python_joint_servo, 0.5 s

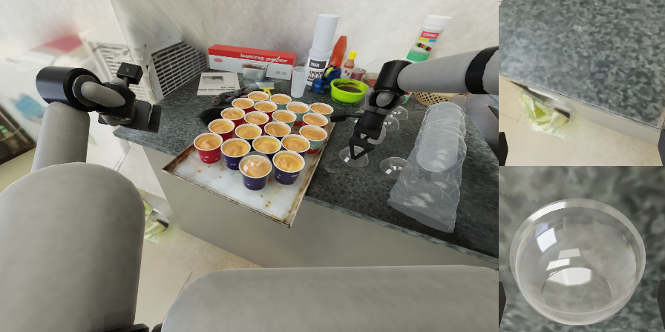R joints -85 34 -93 -59 38 40 -57, 552 -303 42, 0 -1 -100, 84 -54 1, 88. L joints -10 37 24 -133 57 89 19, 546 342 151, 73 12 -67, -2 -98 -20, 89. Torso joints 557. Base. Camera 63 58 446, 71 -2 -70, -2 -100 1
right.servo_j([-1.491, 0.598, -1.622, -1.022, 0.660, 0.693, -0.991])
right.gripper.move(0.088)
left.servo_j([-0.172, 0.649, 0.413, -2.317, 0.995, 1.559, 0.338])
left.gripper.move(0.089)
torso.move(0.557)
base.move(0.000, 0.000, 0.000)

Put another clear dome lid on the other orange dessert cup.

right.servo_j([-1.459, 0.590, -1.617, -1.008, 0.660, 0.685, -0.970])
right.gripper.move(0.090)
